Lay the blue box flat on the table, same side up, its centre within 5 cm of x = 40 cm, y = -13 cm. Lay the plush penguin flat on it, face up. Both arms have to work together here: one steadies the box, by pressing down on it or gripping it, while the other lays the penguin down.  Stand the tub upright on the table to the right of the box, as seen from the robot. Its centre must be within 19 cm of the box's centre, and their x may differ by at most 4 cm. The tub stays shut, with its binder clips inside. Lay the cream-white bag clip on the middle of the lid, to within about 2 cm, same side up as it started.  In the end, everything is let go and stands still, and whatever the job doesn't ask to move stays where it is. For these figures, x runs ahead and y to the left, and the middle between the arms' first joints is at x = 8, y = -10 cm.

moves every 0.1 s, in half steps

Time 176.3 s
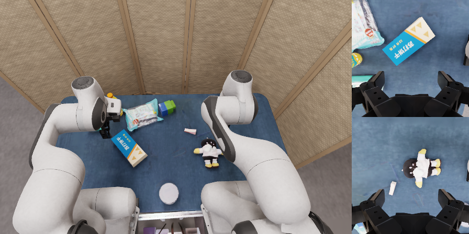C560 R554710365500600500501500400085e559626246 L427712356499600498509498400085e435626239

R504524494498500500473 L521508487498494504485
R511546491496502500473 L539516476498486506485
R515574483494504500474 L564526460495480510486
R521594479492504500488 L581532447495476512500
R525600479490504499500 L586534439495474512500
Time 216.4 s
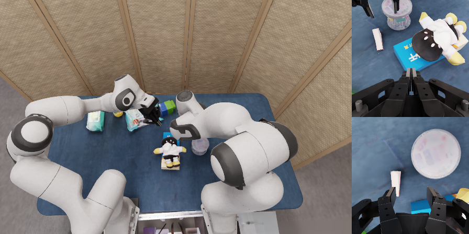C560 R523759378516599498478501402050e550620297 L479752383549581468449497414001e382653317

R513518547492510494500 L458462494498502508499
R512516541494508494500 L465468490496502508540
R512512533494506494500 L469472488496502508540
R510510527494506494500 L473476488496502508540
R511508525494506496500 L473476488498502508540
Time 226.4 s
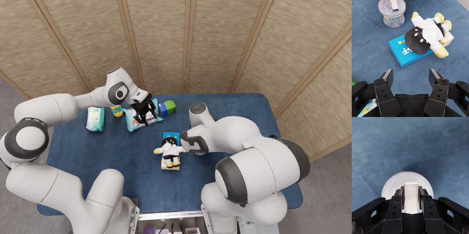C560 R540763359519598491472496404020e552619285 L470744383546582466448494415058e383646310

R514504509506500496490
R513502511506500496490
R513502511506500496490
R512502507504500496525
R510504503502500496525
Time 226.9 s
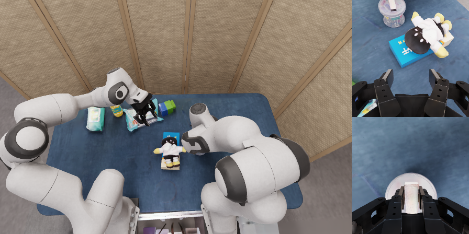C560 R541763361520598493472499404024e552619286 L470744383546582466448494415058e383646310

R504504500502500498525
R502504498500500500518
R500502498500500500506
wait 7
R500482500
R500462500
R500430502
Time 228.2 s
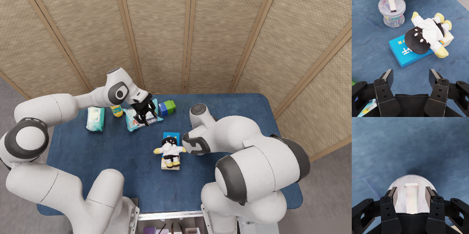C560 R542763361521598493472499404045e552619285 L470744383546582466448494415058e383646310

R498396500
R502374506
R503364510
R505380510500496506500
R504402508500498508500
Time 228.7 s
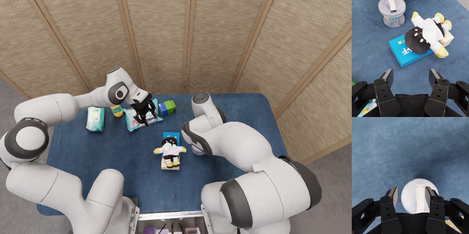C560 R546744365524597495471502404045e554619271 L470744383546582466448494415058e383646310

R496438498498498508500
R487466489496498508500
R483482483494496508500
R481488483494496508500
R481488483494496508500
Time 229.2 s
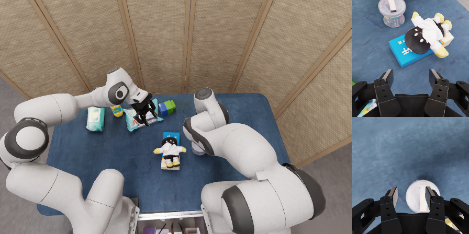C560 R547740366524597495471503404045e555620268 L470744383546582466448494415058e383646310

R481488483494498508500
R483486487496498508500
R486486491
R492490496
R498494498
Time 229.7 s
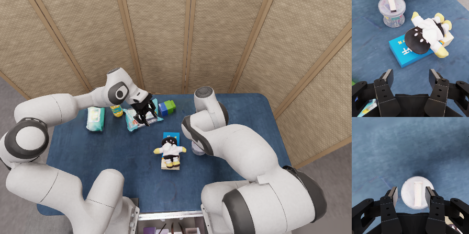C560 R545738365520598493472499404045e555620266 L470744383546582466448494415058e383646310

hold
R502504498
R502506498
R502506498
R502506498
R500506498
R500504500
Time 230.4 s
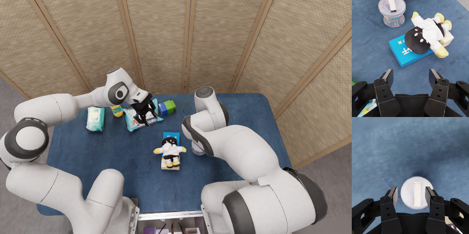C560 R545738364520598493472499404045e555620265 L470744383546582466448494415058e383646310

hold
hold
hold
hold
hold
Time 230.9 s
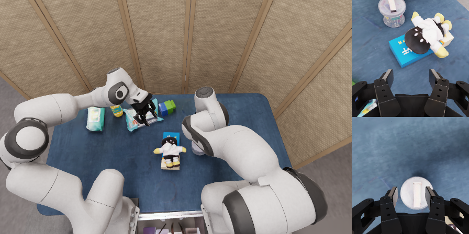C560 R545738364520598493472499404045e555620265 L470744383546582466448494415058e383646310

hold
hold
hold
hold
hold
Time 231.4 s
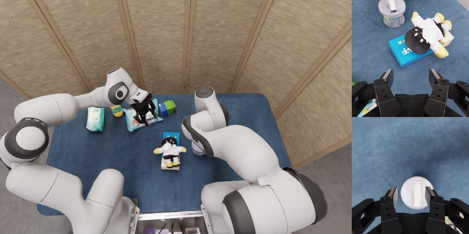C560 R545738364520598493472499404045e555620265 L470744383546582466448494415058e383646310

hold
hold
hold
hold
hold
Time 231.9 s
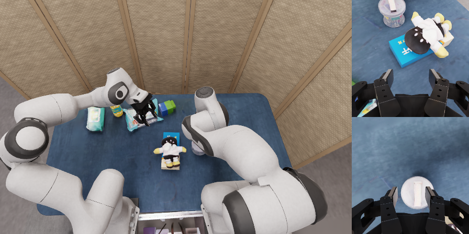C560 R545738365520598494472499404045e555620265 L470744383546582466448494415058e383646310

done
